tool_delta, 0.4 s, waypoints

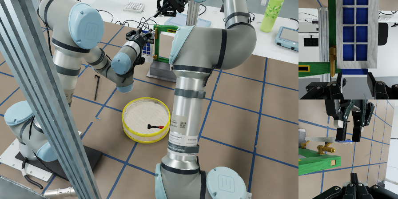R 35 606 1135, -69 71 14, -69 -71 14, 0. L -17 654 1070, 31 9 95, -95 2 31, 47. Camera 928, 0 73 68, 100 0 0

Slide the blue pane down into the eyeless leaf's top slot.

R500500500500500500499 L507500500500500500460
